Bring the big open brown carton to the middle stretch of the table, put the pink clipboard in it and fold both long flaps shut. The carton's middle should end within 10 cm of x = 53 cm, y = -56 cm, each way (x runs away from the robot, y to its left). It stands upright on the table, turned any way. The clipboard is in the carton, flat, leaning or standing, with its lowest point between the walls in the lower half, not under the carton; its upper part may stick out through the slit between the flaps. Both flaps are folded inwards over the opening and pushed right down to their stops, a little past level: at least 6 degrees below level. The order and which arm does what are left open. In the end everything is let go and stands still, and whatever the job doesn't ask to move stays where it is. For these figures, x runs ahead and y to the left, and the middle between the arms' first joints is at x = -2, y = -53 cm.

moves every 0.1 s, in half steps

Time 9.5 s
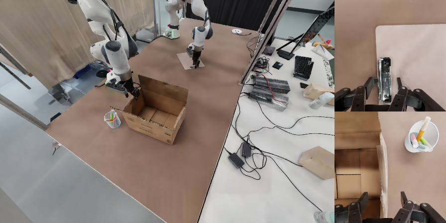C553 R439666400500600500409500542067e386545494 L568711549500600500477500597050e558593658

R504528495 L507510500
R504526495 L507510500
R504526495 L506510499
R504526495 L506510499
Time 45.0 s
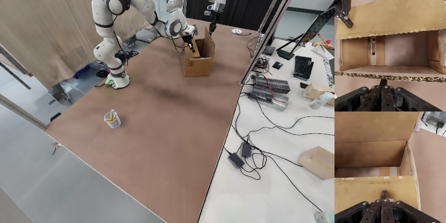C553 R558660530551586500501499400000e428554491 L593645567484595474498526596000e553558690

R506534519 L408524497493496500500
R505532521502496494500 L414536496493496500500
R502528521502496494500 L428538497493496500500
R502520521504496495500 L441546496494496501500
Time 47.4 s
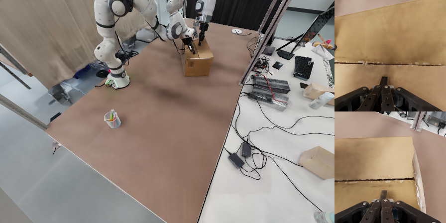C553 R559664531553585500502499400000e431556491 L575664567486595472497528596000e549557690

R492512514 L498506493
R492512514 L498506493
R493512512 L498506493
R493512512 L498506493
R493512512 L498506493
R493512512 L498506493
R493512512 L498506493
R492512511 L498506496
R492512511 L498506496
R492512511 L498506496
R492512511 L498506496
R492512511 L498506496
R492512511 L498506496
R492512511 L498506496
R492512511 L498506496
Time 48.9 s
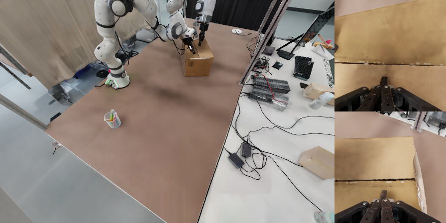C553 R559664531553585500502499400000e431556491 L575664566486595471497529596000e549557690

R484480511503500502540 L502476501499500502540
R477448511503500502540 L506444505499500502540
R452410507502500501540 L524406525499502502540
R428374489497500500540 L542372548502502501540
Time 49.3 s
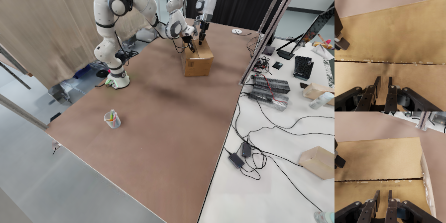C553 R558660537552585505503504400025e428555492 L576660566485594469496530595023e548556691

R403350470491502498540 L554346572503502500540
R411384459488502499540 L540374564503502500540
R396388456484502501540 L536374569503504500540
R389390455486502502540 L534374572504504501540
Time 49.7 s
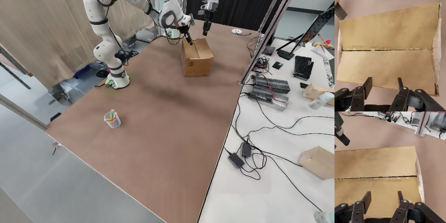C553 R549642537553584506503505400060e410548499 L584643573486594469495531595057e543552698

R382378458486502502532 L542362578504504501535
R404402464487502501523 L533388564504504501526
R427434471490502500514 L517422547504504501517
R450470473492502501506 L497458530503504502509
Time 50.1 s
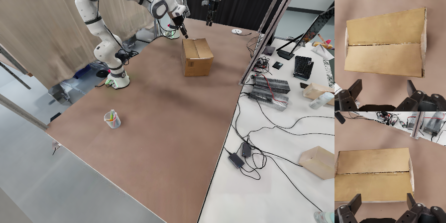C553 R539628535554584503503502400088e394546505 L590630579486594469495531595087e540550702

R467494473495500504500 L490478520503506502500
R476502475495500504500 L491482518503506502500
R481500479 L491482518503504502500
R482496484 L491482518
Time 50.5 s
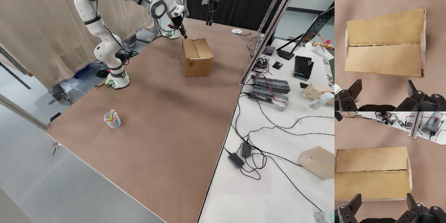C553 R538629534554584502502501400088e392546505 L590630579486594469495531595087e540550703

R483494485 L491482518
R483494485 L493482520
R483494485 L493482520
R483494485 L495482516
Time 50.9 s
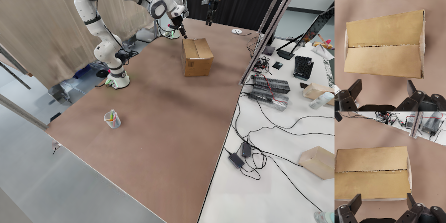C553 R538629534554584502503501400088e391546506 L589630579485594469496530595087e540550703

R483494485 L498482516
R485492487 L498480516
R490494490 L498480516
R493496492 L498480516
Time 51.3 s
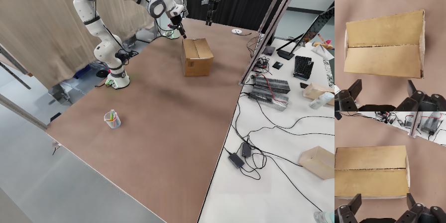C553 R536628533553585501503500400088e389546506 L589630579485594470496530595087e539550703

R499500494 L498480516
R501502496 L498480516
R502502497 L499482514
R502502497 L498488509
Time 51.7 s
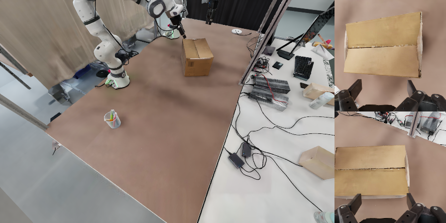C553 R536628533553585501503500400088e389546506 L589628581485594470496529595087e539549703

R502502497 L499494504
R502502497
R502500497
hold
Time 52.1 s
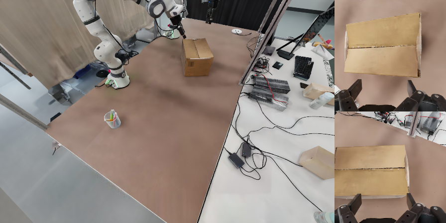C553 R536628532553585501503500400088e389546506 L589627581485594470496529596087e538549704

hold
hold
hold
hold
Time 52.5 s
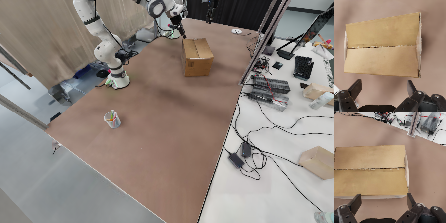C553 R536628532553585501503500400088e389546506 L589627581485594471497529596087e538549704

hold
hold
hold
hold
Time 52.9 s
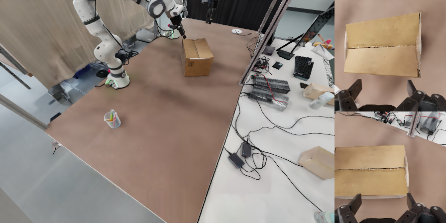C553 R536628532553585501503500400088e389546506 L589627582485594471497529596087e538549704

hold
hold
hold
hold
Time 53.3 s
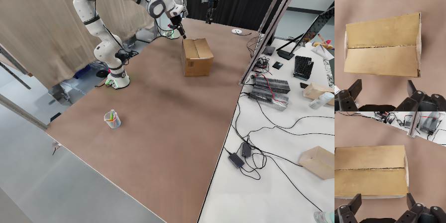C553 R536628532553585501503500400088e389546506 L589627582485594471497529596087e538549704

done
